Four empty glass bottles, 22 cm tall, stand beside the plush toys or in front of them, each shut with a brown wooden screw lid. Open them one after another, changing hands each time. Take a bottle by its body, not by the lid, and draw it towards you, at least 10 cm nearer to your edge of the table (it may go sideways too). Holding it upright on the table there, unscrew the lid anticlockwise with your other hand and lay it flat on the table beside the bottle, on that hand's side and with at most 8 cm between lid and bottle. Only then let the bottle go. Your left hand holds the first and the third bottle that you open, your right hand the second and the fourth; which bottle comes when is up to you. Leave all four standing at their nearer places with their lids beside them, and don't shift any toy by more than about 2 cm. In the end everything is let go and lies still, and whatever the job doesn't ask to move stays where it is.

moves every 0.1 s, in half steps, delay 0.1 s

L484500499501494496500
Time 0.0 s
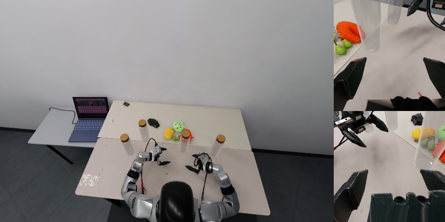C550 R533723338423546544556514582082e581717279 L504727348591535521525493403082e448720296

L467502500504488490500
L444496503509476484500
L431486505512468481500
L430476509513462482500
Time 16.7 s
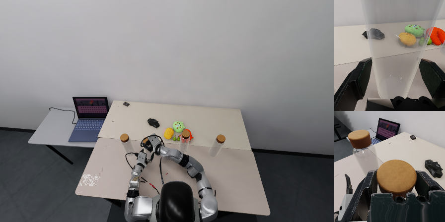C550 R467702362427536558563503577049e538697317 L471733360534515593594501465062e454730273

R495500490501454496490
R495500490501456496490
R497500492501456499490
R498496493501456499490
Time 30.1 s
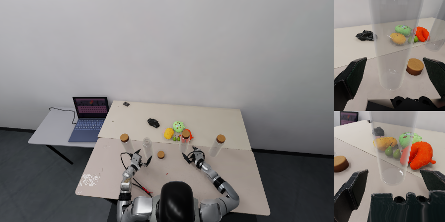C550 R535736363446528579583502556081e581714287 L467725352550517585586500449081e446725270

R488506519 L479458481506514497500
R491506516 L477466487504510498500
R489502515 L474470490504510498500
R487498518501502499500 L471470490503510500500
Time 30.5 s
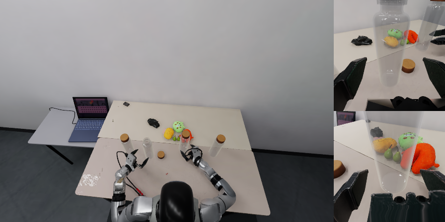C550 R532736367447529580584503554081e578715290 L464719348560516579580500439081e441721269

R489500515 L475472491503508497500
R491500513 L478474494504506498500
R492500512 L480476495504504498500
R491498510 L480478495503504500500
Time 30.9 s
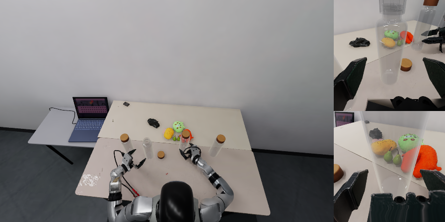C550 R531736369448529581585503553081e576716292 L461716346565516575576499435081e439719269

R491498510 L481476494503504500500
R491498510501500496500 L481478494504504498500
R492500506 L484482497
R494500503 L487486502
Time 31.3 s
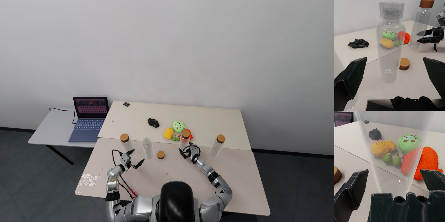C550 R530736371449529581585502553081e575716294 L459714345568516572573498432081e437717269

R496498502 L490486502
R494498503 L492488503
R494498503 L492486503
R494498503 L493488502
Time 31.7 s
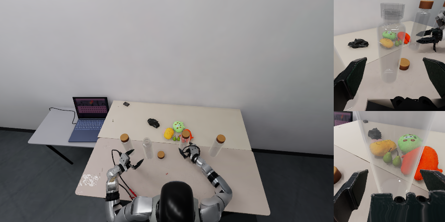C550 R530737371449529581585502553081e575716294 L459714345568515572573498432081e437717269

R494498500 L493488502
R494496500 L492488503
R496498502 L492488503
R496498502 L492488503
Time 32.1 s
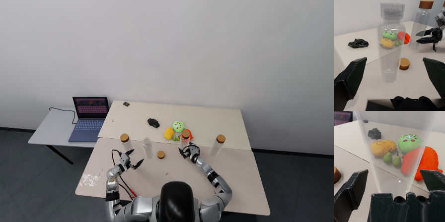C550 R530736371449529581585502553081e575716294 L458714345568515572573498432081e437717269

R496498502 L493488502
R497498500 L493488502
L494488503
L496490502
L496492502
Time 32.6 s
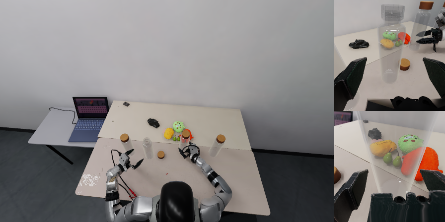C550 R530736371449529581585501553081e575716294 L458713345568515572573499432081e437717269

L496492502
L496492502
L496492502
L496492502
L496492502
L497496500
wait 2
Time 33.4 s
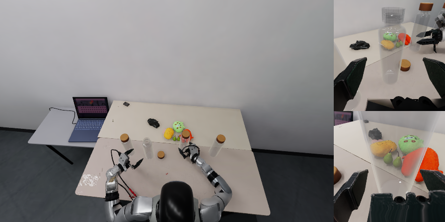C550 R529736371449529581585501553081e575716294 L458713345567514572573500432081e437717269

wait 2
R500500500500500500460
R500500500500500500460
R500500500500500500460
R500500500500500500460
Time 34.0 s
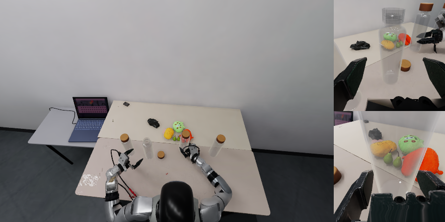C550 R529736371449529581585501553063e575716294 L458713345567514573573500432081e437717269

R500500500500500500460
R500500500500500500460
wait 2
R498490496 L505486491499508501500
R495482493 L512474481499516501500
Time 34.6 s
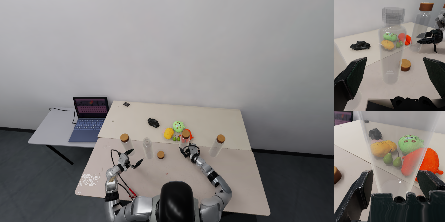C550 R529736371449530581585501553063e575716294 L458712345568514572573500432081e437716270

R491474483 L525456472497528503500
R488464478 L535440467497534503500
R489466482503498506490 L527454476499524501500
R489476479503498506490 L532454483497524500500
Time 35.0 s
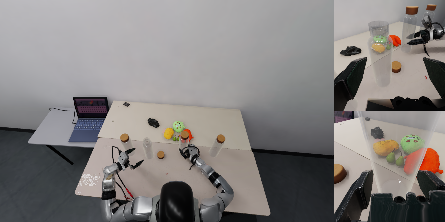C550 R528734367449532580584499554063e577715293 L461705341577517561562501422081e433711272

R492486474 L542446487496526502500
R492486474 L539450489494526503500
R492484474503500506490 L546460493492526503500
R493484469503500506490 L555460501493528505500
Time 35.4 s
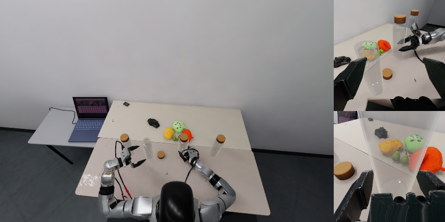C550 R527733363448532579584500555063e578715291 L468695339585519549549502413081e431705277

R494486473 L550466505494524503500
R494486473504500504490 L553480507490526502500
R496486472 L562486512490530502500
R499488475 L557490511492526503500
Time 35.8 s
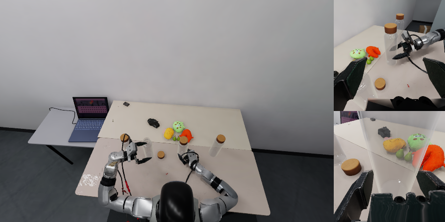C550 R526733356448532579584500555063e580714288 L480686340593521530530504405081e431698288

R496486475504500504490 L560506511490528505500
R496486475504500504490 L567510512492532506500
R495486479504500504490 L556510513495526506500
R493486478504498504490 L555522514493526507500
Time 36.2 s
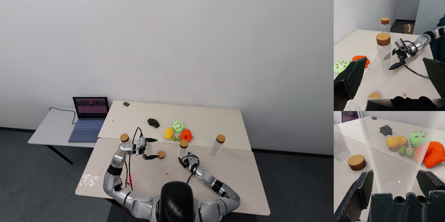C550 R525733352448532579584500555063e582714285 L491685340597522513513502401081e434695298

R492490474504498504490 L563522514495530506500
R493492478 L556516513499524504500
R489492479504498504490 L554524511500524506500
R489492477 L563526508500530506500
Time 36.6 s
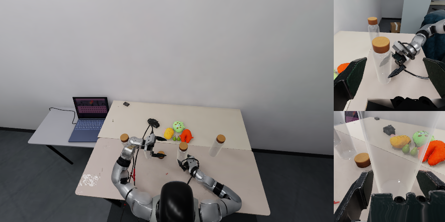C550 R524733348447532579583500556063e583714283 L501687342597524495495499400081e442695308

R490494478 L557520506502526504500
R489500479503496503490 L554526506502524504500
R488506481 L555528501502526504500
R488510481 L559526500504526504500
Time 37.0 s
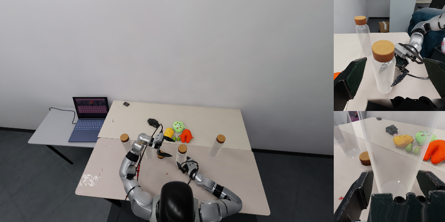C550 R523734344446532578582500557063e583714281 L513692342594524476475498403081e451696315

R489502485 L537520504504516504500
R493498493503498506490 L528518501504510504500
R496498496503498506490 L528516499506510503500e516488509
R497502497 L529514494506510503500e515488508
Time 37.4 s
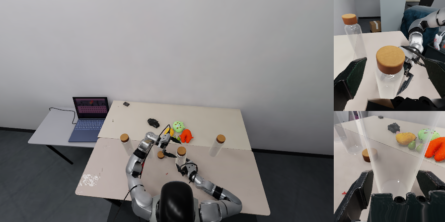C550 R522735343445531578582500558063e583715280 L518696342592525469468498405081e456697318

R497504497 L527508494503508500500
L524504495501506499500
R496498499 L521502495503506500500
R499500499 L520502496503506500500
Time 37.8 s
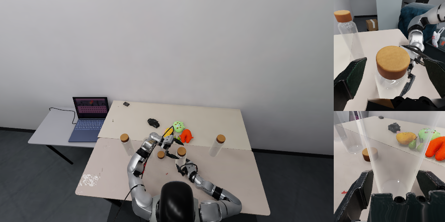C550 R522736342445531578582500558063e582716280 L522699341590526465464498407081e458697318

R499502499 L518502498504506501500
R497502497 L518502498504506501500
R497502497 L515500498506506503500
R497502497 L511498499504504501500e503484506
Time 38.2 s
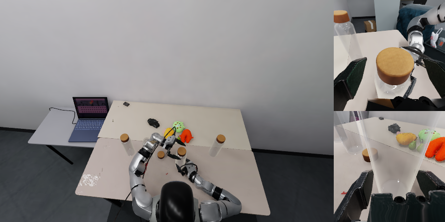C550 R522736343445530578582500558063e582716280 L524701341589525463462497407081e460697319

R498502496 L507494498504502501500e500484503
L506492497
L507490498
L506492497
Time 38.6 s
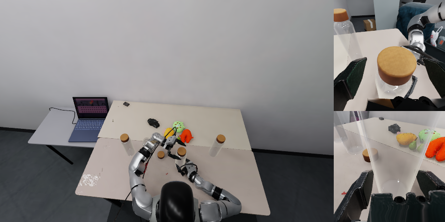C550 R521736343445529578582500558063e582716280 L524701341589526463462498408081e460696319

L506492497
L507492498
L506492497
L506492497
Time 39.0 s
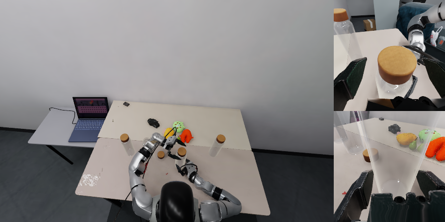C550 R521736342445529578582500558063e582716279 L524701341589526463462498408081e460696319

L506492497
L506492497
L506492497
L504492498
L504494498
L503496500
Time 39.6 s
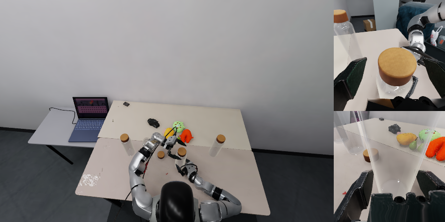C550 R521736342445529578582501558063e582716279 L525701341589526462461499408081e461696319

L503496500
L503498500
hold
hold
L501498499501500501460
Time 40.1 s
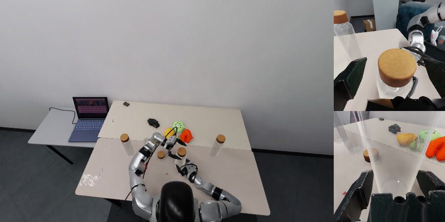C550 R521736342445529578582501558063e582716279 L525700340589526462461499408081e461696320

L500498497503500500460
L500498497500500500460
L500498500500500500460
L501498501500492500460
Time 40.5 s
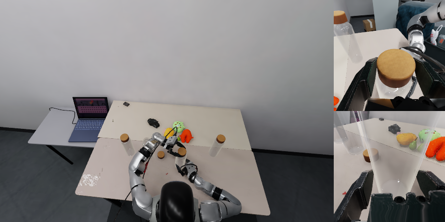C550 R521736342445529578582501558063e582716279 L525700340589527462461500408048e460696319

L501500501500484500460
L501498501500470500460
L502498504499462499490
L502500504499456499490
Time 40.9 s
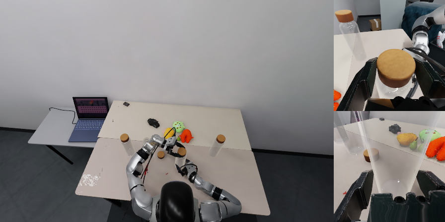C550 R521736342444529578581501558063e582716279 L525700340592527473472500404048e456697318

L502498504500454500490
L500498503499454501490
L500500503499456501490
L500498503500456500490
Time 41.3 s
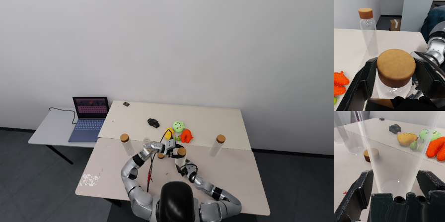C550 R521736342444529578581501558063e582716279 L525700341596526502503499400048e450700313

L499498501500456500490
L499500501500456500490
L497498500500456500490
L496498502500456500490
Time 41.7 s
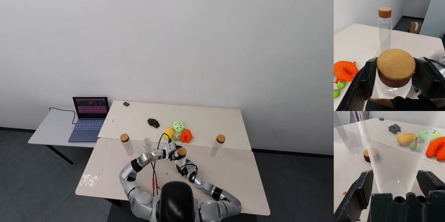C550 R521736342445529578582501558063e582716279 L525700342593526526527499404048e448703311

L497498500500456500490
L497500500500456500490
L497500500500456500490
L497500500500458500490
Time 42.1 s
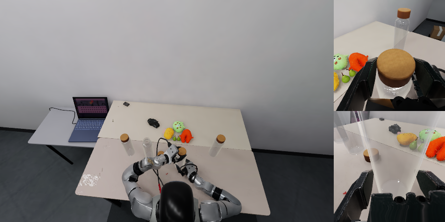C550 R521736342444529578581501558063e582716279 L524700343580526554556500417048e452707311

L497498500500458500490
L497496500500458500490
L497494500501460499490
L499488499501470499490
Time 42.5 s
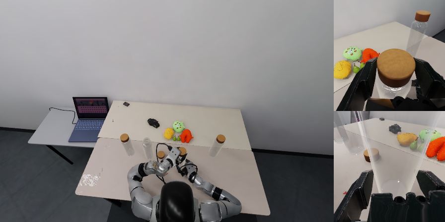C550 R521736342444529578581501558063e582716279 L524699344563525573576500435048e458708314

L499484499501478499490
L500480497501486499490
L501484499499492499490
L503488497499496499490
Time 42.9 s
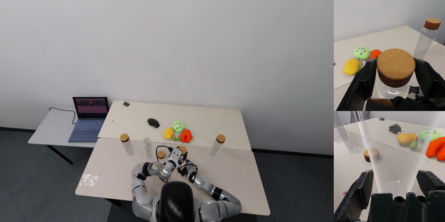C550 R521736342444529578581501558063e582716279 L523695344555524580582500443048e463707316

L501490499
L500488500497496500490e496472510
L499486504499494501490e494466513
L499494504499494501490
